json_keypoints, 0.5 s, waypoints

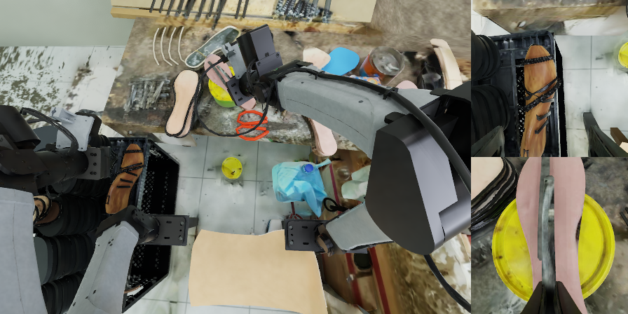R 401 9 110, 51 42 -75, 60 -80 -3, 8. L 172 330 148, 40 12 -91, -3 -99 -15, 60. Camera 51 -19 586, 28 4 -96, 3 -100 -4
{"right": {"points": [339.7, -41.3, 199.7, 392.8, 19.8, 110.0, 409.8, -2.5, 109.2]}, "left": {"points": [124.1, 314.9, 256.8, 170.6, 290.3, 141.8, 173.4, 369.2, 153.7]}}

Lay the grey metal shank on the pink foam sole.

{"right": {"points": [347.7, -35.6, 176.6, 411.1, 19.4, 90.1, 423.5, 0.5, 90.1]}, "left": {"points": [66.6, 337.0, 185.0, 94.2, 329.7, 61.7, 90.3, 407.3, 82.5]}}
